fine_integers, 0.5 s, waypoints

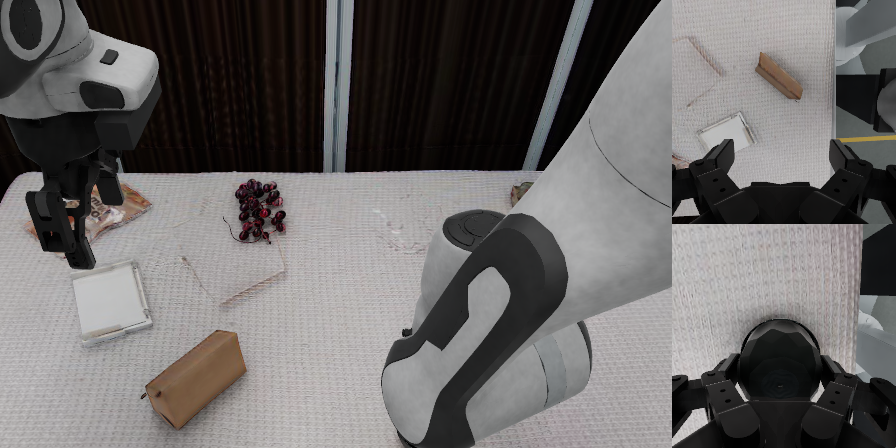R 288 -121 47, 0 0 -100, -100 2 0, 69. L 327 245 318, -2 -2 -100, -100 0 2, 85. Camera -86 9 735, 72 0 -69, 3 -100 3
28750,-12054,4669,21966,-22433,13,6909,32659,24543,31769,22004,-22063,-10,8498

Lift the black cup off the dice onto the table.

28665,-10470,4787,21962,-22434,0,2927,32659,24543,31769,22004,-22062,-10,8499
